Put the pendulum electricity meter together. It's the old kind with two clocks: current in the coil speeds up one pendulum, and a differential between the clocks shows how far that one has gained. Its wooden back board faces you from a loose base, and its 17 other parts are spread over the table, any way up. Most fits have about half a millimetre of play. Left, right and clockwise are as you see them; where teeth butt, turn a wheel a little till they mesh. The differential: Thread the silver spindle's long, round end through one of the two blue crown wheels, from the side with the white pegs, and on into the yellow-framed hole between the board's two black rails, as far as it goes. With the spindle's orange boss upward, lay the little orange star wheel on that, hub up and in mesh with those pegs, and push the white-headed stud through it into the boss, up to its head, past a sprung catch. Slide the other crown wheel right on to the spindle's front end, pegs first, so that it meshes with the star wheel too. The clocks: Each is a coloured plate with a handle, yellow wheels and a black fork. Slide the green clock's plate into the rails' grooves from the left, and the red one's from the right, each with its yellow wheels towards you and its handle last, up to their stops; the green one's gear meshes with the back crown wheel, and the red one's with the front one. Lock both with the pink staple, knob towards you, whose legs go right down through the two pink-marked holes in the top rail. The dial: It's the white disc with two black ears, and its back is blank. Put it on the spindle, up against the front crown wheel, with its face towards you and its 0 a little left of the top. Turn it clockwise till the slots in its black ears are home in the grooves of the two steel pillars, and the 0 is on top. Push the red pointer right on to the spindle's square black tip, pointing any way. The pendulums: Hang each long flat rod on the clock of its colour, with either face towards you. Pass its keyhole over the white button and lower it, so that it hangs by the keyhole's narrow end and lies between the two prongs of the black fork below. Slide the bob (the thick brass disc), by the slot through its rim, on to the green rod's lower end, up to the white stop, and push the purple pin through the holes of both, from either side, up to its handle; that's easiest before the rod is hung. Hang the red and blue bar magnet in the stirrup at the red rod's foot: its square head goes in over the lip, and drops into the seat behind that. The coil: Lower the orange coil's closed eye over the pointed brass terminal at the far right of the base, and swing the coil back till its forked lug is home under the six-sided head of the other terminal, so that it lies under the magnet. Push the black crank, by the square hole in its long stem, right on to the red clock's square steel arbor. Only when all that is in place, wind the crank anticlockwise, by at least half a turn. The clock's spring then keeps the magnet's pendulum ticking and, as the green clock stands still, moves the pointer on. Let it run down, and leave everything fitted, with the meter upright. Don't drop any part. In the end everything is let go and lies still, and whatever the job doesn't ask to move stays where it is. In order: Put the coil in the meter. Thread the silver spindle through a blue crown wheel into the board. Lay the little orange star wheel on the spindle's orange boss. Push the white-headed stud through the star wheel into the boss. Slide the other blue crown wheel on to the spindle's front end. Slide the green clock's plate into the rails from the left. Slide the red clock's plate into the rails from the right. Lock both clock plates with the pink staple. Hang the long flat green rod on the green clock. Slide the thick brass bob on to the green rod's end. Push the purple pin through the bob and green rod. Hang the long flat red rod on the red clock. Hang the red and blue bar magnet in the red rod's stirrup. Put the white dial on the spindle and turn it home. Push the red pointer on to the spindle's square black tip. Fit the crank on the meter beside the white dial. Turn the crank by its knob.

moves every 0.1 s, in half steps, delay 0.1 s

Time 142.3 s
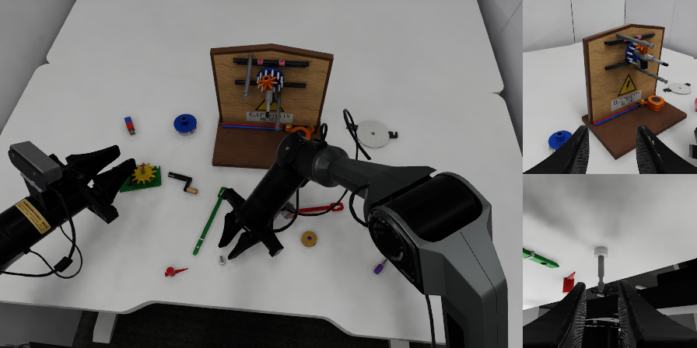C560 R484669299445571456561499421021 L448625323563518575577500436031

R498504500
R498504500
R498504500
hold
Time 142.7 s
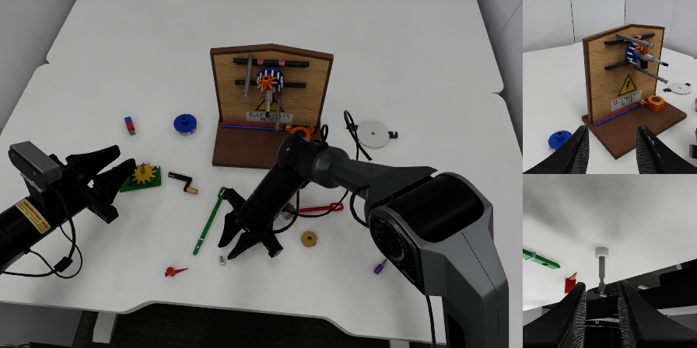C560 R484670299444571457560499420021 L448625323563518575577500436031

hold
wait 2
R493508493500490500500
R487514489500484500500
R483520488500480500500
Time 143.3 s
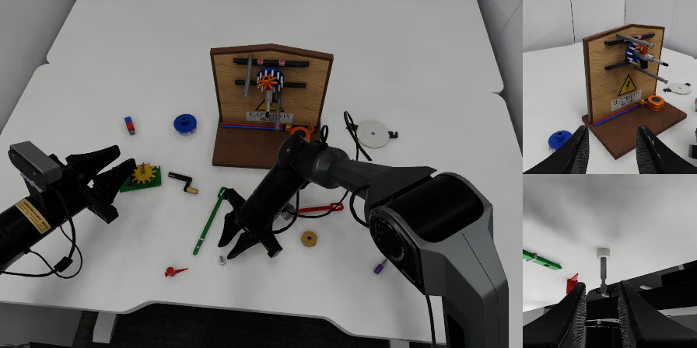C560 R484670300444571458560500420021 L448625323563518575577500436031

R484520482500478498500
R490516481500482498500
R492514483500488500500
R490514485500490500500
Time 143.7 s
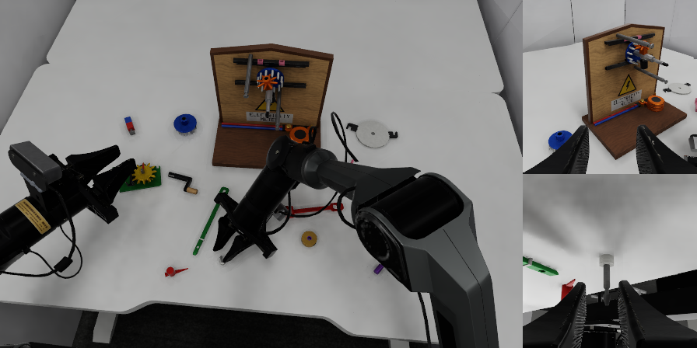C560 R482672299447571454565499424021 L448625323563518575577500436031

R490518485500492500500
R488520485500494500500
R489516489
R491512491
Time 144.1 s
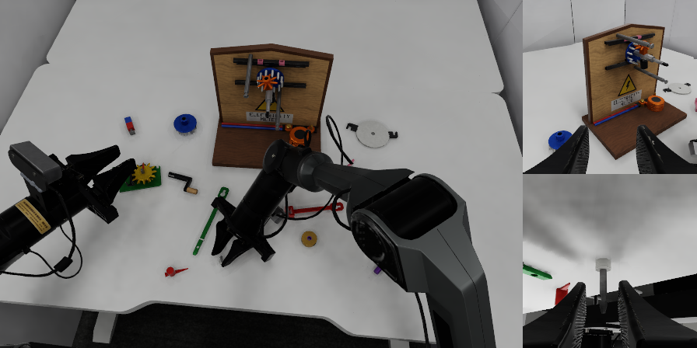C560 R481674297448571453566499425021 L448625323563518575577500436031

R495508492
R497508492
R497508492
R497508492
R497506492
